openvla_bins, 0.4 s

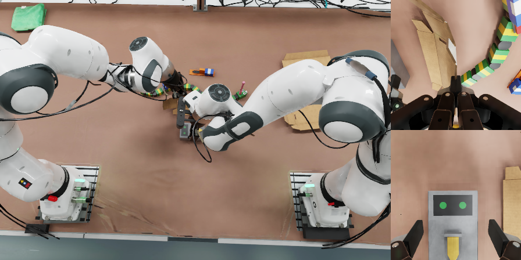R -23 -7 1115, -28 32 90, 4 -94 34, 87. L -50 -164 1129, 39 34 86, 3 -93 36, 3. Camera 1094, -1 -35 -94

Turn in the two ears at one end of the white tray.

161 105 125 127 131 127 254 129 144 140 128 127 130 1
